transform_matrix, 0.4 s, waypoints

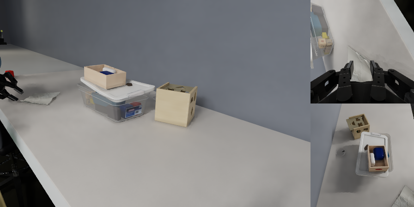R 274 332 46, 64 -45 -62, -51 35 -78, 35. Camera 72 -748 348, 68 66 -32, 71 -70 6
matrix: -0.568 -0.514 0.643 0.274 -0.823 0.352 -0.445 0.332 0.002 -0.782 -0.623 0.046; gripper: 0.035

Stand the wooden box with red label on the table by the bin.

matrix: -0.402 -0.697 0.594 0.272 -0.916 0.302 -0.264 0.331 0.005 -0.650 -0.760 0.143
